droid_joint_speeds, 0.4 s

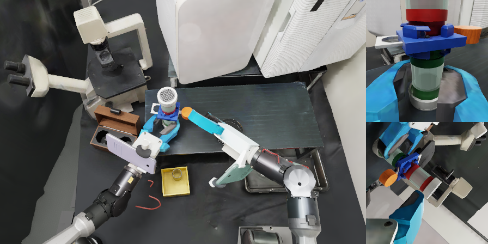R joints -5 58 -50 67 56 -68, 340 -107 291, 66 68 -33, -24 60 76, 76. L joints -44 77 -35 -23 -32 156, 387 -13 193, 83 -56 -6, -56 -83 0, 33. Camera 57 -44 910, 40 -2 -92, -5 -100 0

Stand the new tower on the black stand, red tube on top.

[0.00, 0.00, 0.00, 0.00, 0.00, 0.00, 0.37, 0.02, 0.00, 0.00, 0.01, 0.03, 0.01, 1.00]
